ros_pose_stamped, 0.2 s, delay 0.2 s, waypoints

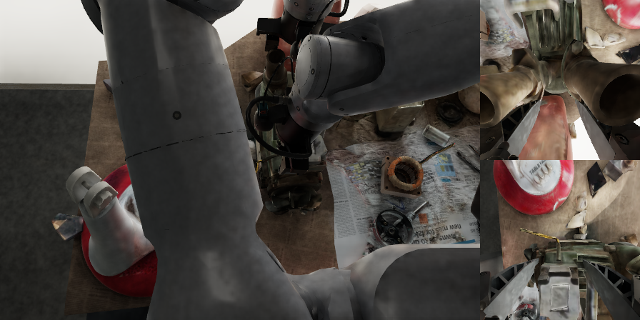R 295 109 150, 0 18 -98, 100 2 0, 71. L 479 83 165, 2 0 -100, 7 100 0, 55. Camera 2 200 838, 37 -3 -93, 0 -100 3
right_pose: {position: {x: 0.2951, y: 0.1087, z: 0.1503}, orientation: {x: -0.696, y: -0.712, z: -0.065, w: 0.065}}
right_gripper: {position: 0.0711}
left_pose: {position: {x: 0.4787, y: 0.0827, z: 0.1649}, orientation: {x: 0.036, y: 0.999, z: 0.002, w: 0.010}}
left_gripper: {position: 0.0552}

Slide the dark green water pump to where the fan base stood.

right_pose: {position: {x: 0.2753, y: 0.1085, z: 0.1501}, orientation: {x: -0.692, y: -0.717, z: -0.062, w: 0.061}}
right_gripper: {position: 0.0703}
left_pose: {position: {x: 0.4563, y: 0.0817, z: 0.1619}, orientation: {x: 0.041, y: 0.999, z: 0.003, w: 0.001}}
left_gripper: {position: 0.0537}
